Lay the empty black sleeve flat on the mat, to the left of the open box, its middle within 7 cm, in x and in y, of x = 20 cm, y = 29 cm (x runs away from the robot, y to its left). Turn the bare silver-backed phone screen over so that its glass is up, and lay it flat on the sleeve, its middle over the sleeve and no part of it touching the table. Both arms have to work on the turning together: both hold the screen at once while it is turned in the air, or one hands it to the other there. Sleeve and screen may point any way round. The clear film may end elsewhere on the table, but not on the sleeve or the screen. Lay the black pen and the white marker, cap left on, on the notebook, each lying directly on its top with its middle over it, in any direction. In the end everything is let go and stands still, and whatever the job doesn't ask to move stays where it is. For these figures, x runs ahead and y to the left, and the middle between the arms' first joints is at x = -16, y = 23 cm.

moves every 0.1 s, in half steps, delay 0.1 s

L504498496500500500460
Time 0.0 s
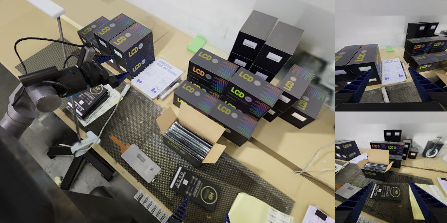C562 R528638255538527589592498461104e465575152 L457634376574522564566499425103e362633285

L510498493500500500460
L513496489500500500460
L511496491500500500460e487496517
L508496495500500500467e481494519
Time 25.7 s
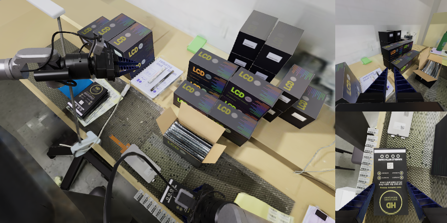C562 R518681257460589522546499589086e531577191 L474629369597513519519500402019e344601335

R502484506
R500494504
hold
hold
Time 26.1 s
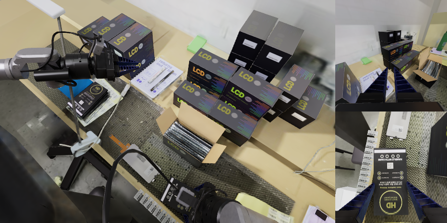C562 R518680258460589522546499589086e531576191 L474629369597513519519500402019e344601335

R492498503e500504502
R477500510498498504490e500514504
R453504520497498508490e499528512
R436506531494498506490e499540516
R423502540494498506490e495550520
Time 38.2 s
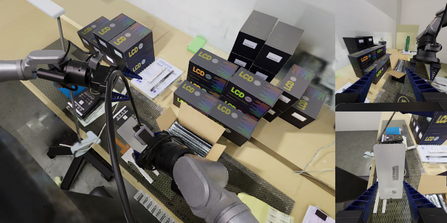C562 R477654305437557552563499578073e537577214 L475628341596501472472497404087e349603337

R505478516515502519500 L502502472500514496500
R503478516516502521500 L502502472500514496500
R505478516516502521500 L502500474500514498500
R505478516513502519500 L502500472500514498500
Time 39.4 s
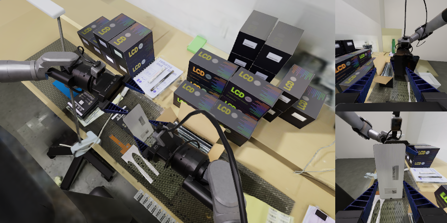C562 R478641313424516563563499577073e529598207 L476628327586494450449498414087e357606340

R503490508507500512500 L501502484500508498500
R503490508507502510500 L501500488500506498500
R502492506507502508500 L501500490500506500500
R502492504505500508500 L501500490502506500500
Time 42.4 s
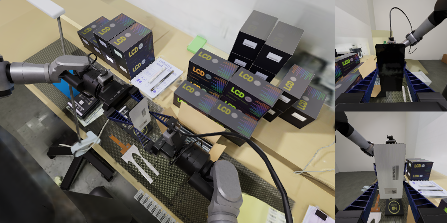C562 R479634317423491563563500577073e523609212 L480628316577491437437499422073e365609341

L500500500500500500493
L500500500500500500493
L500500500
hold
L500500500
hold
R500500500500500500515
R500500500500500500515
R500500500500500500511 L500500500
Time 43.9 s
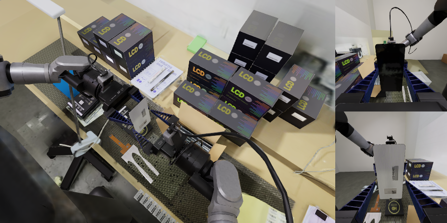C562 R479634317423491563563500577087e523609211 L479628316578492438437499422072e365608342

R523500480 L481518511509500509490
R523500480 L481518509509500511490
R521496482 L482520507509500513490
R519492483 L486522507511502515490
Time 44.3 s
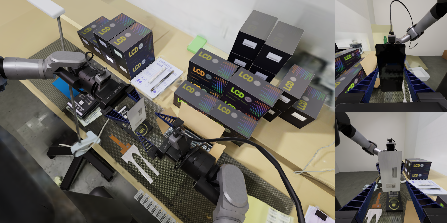C562 R483633313423491563563500577087e523607210 L475632319578502438438499422072e362604344

R519488483 L488524505513502515490
R515486481 L490524505515502515490
R515484483 L490526501515502517490
R515484483 L492526503513500519490
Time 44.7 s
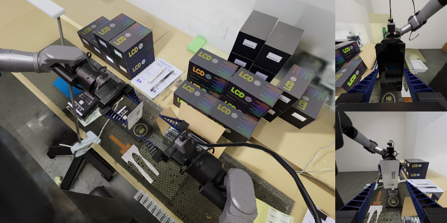C562 R487631310423491563564500577087e525605207 L473638321577518438438500422072e360598347

R515484483 L490526501513500517490
R515484481 L490526503515502517490
R515484481 L490526503515502517490
R515484483 L492524503515502517490
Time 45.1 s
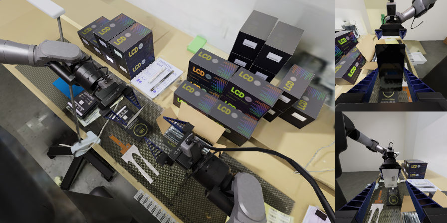C562 R490627307423491563564500577087e526602204 L471644322574534441438499422072e361591350

R513484483 L490526501513502517490
R513484483 L492524503513500517490
R515484483 L490526505515500517490
R515484483 L490524503515502517490
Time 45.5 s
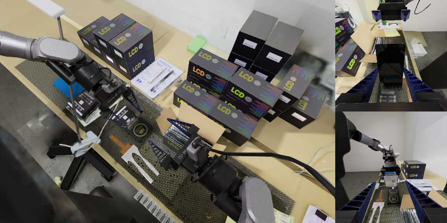C562 R494624304423491563564500577087e527600202 L470649323568549446438499421072e363584353

R515484481 L490526503513502519490
R515484481 L492526505515502517490
R507490489 L492524505515502517490
R502498496 L490524503513502517490
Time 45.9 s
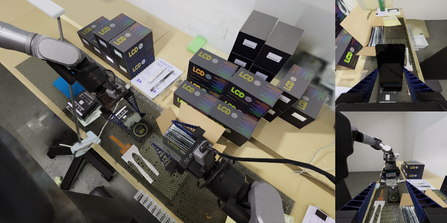C562 R496621301423491563564500577087e527598200 L468655324561563451438499422072e367578356

L490524505515502517490
L490526505515500517490
L492524501513502517490
L492526501513502517490
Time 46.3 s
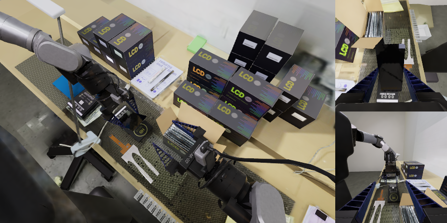C562 R496621301423491563563500577087e527597200 L466660326552575459438499421072e373573358

L492526503515502517490
L492526501515504519490
L492528503515504519490
L494528504515502517490
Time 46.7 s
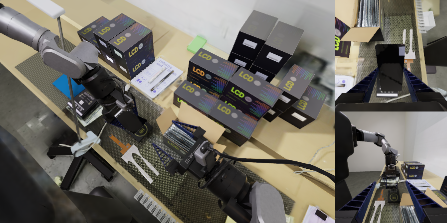C562 R496621301423491563563500577087e527597200 L464666327541585467438500422072e382570358

L497528508515500519490
L499528508515502519490
L503528510515502517490
Re506490502 L503528510515500519490
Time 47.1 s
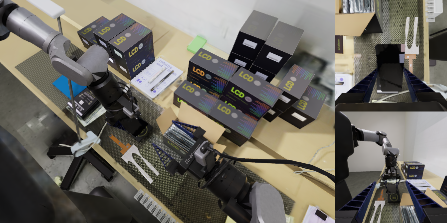C562 R496621301423491563563500577087e527597200 L463672329528593477438499422072e393570358

Re506490502 L503526510515500519490
L505526512515502517490
L505528512515502517490
L505528512515500519490
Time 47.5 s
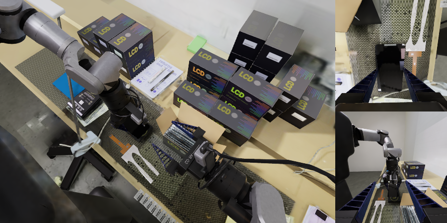C562 R496622301423491563563500578087e528596200 L464677330517598486437499422072e403571356

L505526512515500517490
L505526510513500515490e539528483
L503528508509500509490e519532489
L502528502
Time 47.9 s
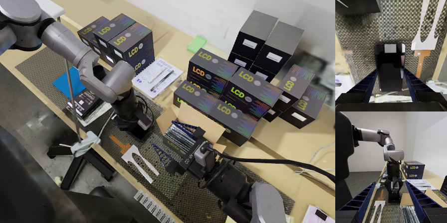C562 R496622301423491563563500577087e528596200 L465683331507600494437500422072e411575352

L498522502
L500516500
L500508500500500500514
L500504500500500500509
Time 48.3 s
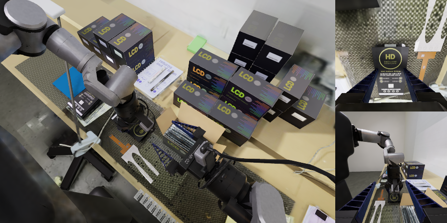C562 R496622301423491563563500577087e528596200 L465685332507600494437500422074e412578352

L498504500500500500506
L496504500
L498504500
L498504500
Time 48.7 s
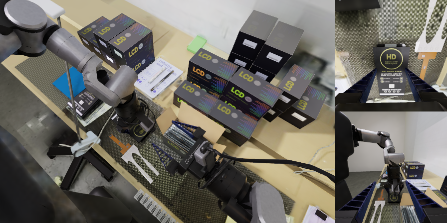C562 R496622301423491563563500577087e528596200 L465685332507600494437500422081e412577352

L496494500
L496484500
L498480500
L500480500500500500510
L498482500500500500511
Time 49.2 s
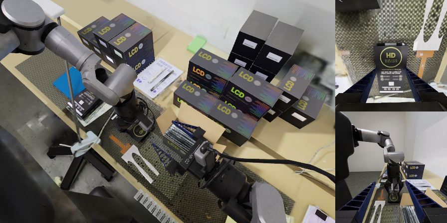C562 R496622301423491563563500577087e528596200 L464683332506600494437500422084e411576352

L498482500500500500507e488498505
L500484500e490498505
L498486500
L496486500
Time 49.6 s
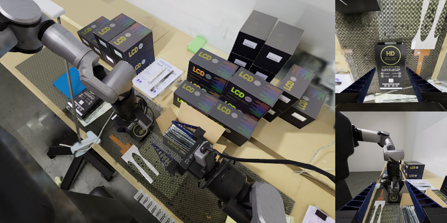C562 R496622301423491563563500577087e528596200 L464680332506600494437500422091e410575353

L498486500
Re506490504 L500488500
Re506490504 L498488502
L498488502
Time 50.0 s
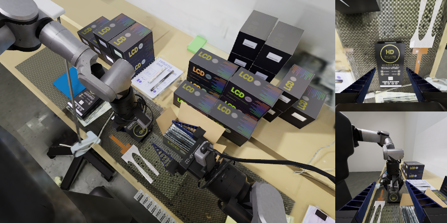C562 R496621301423491563563500577087e529595200 L463678332506600494437500422091e409574354

L498488500
L498488500
L498488500
L498488500
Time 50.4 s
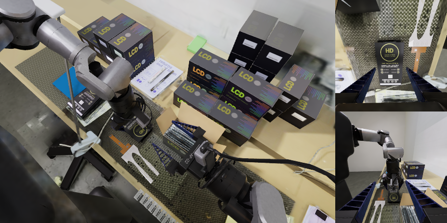C562 R496622301423491563563500577087e529595201 L462677332506600494437500422091e408573354

L498486500
L498486502
L500490502
L502494500
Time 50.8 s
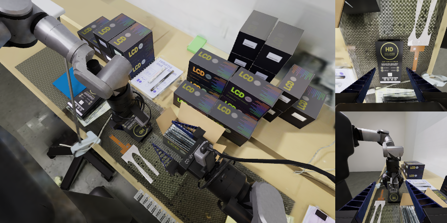C562 R496622301423491563563500577087e529595201 L462675332506600494437500422091e407572354

hold
hold
hold
hold
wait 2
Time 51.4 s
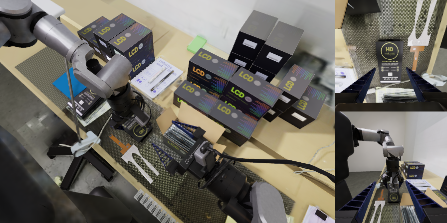C562 R496622301423491563563500577087e529595201 L462674332506600494437500422091e407571354

hold
hold
hold
hold
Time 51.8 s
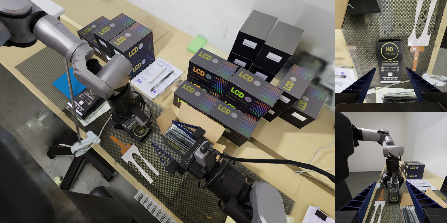C562 R496622301423491563563500577087e529595201 L462674332506600494437500422091e407571354

hold
hold
hold
hold
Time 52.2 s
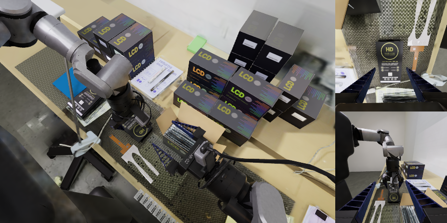C562 R496622301423491563563500577087e529595201 L462674332506600494437500422091e407571354

done
